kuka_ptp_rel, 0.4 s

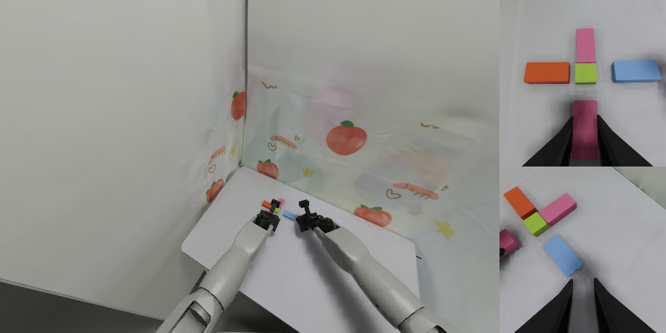R joints -10 -31 32 79 -33 -34 -1, 610 -214 35, 60 22 -77, 35 -94 0, 26. L joints 14 4 -35 -67 12 38 -1, 615 -69 24, 55 -32 -77, -50 -86 0, 28. Torso joints -170. Base. Camera 156 61 874, 70 -1 -71, 1 -100 3

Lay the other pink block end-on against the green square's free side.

R: PTP_REL {A1 -0.04, A2 0.00, A3 0.14, A4 0.00, A5 -0.01, A6 0.03, A7 -0.22}
R: GRIP(27.4)
L: PTP_REL {A1 0.85, A2 -0.34, A3 -0.67, A4 1.35, A5 0.88, A6 -0.58, A7 -0.48}
L: GRIP(17.3)
